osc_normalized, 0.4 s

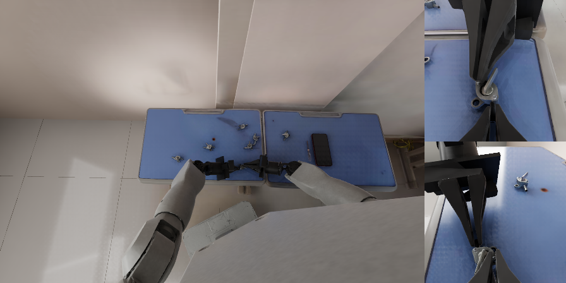R 319 -217 21, 57 76 -31, 81 -59 3, 4. L 325 -170 6, -30 -84 -45, -92 38 -9, 5. Base. Head -26 70. Camera 180 29 975, 31 -15 -94, -43 -90 0

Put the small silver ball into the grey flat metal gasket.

[0.011, -0.003, 0.003, -0.006, 0.018, 0.008, 1.00, 0.000, 0.000, 0.000, 0.000, 0.000, 0.000, 0.94, 0.000, 0.000, 0.000, 0.000, 0.000]
